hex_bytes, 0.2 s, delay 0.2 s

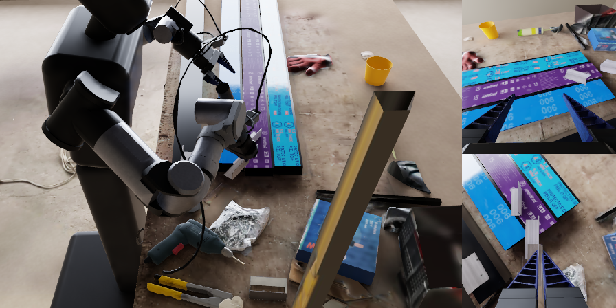R 45 927 943, 27 88 39, 82 1 -57, 9. L -3 869 1296, 79 58 -19, -23 -1 -97, 103. Camera 1044, 0 69 72, 100 0 0

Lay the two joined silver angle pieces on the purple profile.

9B88069718037F57E3FFF800800800800800800000
